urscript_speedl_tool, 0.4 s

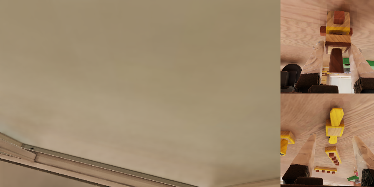R -611 899 640, 22 94 -26, 77 0 64, 50. L 549 896 434, -49 87 3, -8 0 -100, 31. Camera 952, 0 89 46, 100 0 0

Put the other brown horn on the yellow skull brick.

speedl(in_tool([0.000, 0.000, 0.000, 0.00, 0.00, 0.00]), a=5) # right
rq_move(130) # right
speedl(in_tool([0.008, 0.000, 0.018, 0.01, 0.02, 0.01]), a=5) # left
rq_move(255) # left
